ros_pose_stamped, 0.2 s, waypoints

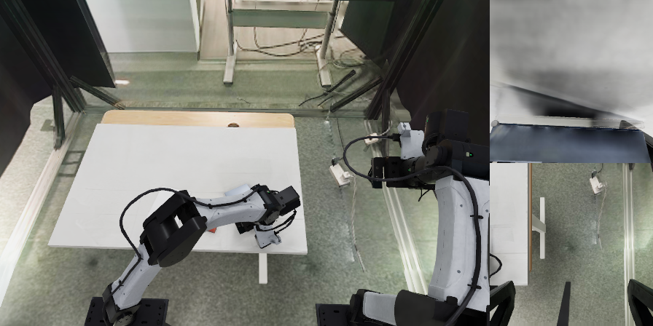R 274 -349 305, 45 1 -90, 1 -100 -1, 98. L 296 -19 26, 41 20 -89, -50 87 -4, 86. Camera -109 -2 903, 57 1 -82, 3 -100 1
right_pose: {position: {x: 0.2743, y: -0.3487, z: 0.3051}, orientation: {x: -0.973, y: -0.003, z: -0.229, w: 0.005}}
right_gripper: {position: 0.0982}
left_pose: {position: {x: 0.2957, y: -0.0189, z: 0.0259}, orientation: {x: -0.256, y: 0.937, z: 0.043, w: 0.233}}
left_gripper: {position: 0.0857}

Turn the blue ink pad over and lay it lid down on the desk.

right_pose: {position: {x: 0.2742, y: -0.3487, z: 0.3051}, orientation: {x: -0.973, y: -0.003, z: -0.229, w: 0.005}}
left_pose: {position: {x: 0.2864, y: -0.0121, z: 0.0163}, orientation: {x: -0.244, y: 0.959, z: 0.027, w: 0.138}}
left_gripper: {position: 0.0838}
